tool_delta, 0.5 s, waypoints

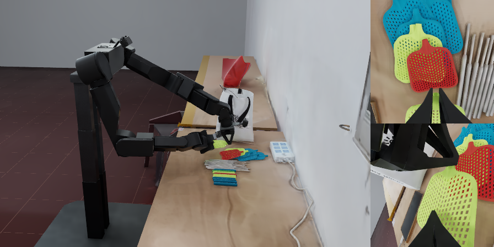R 134 744 1758, 55 37 75, 30 75 -59, 0. L 221 740 1759, 18 98 -2, -11 0 -99, 8. Camera 821, 0 34 94, 100 0 0

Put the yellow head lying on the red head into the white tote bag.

R500500500 L496498460500500498497
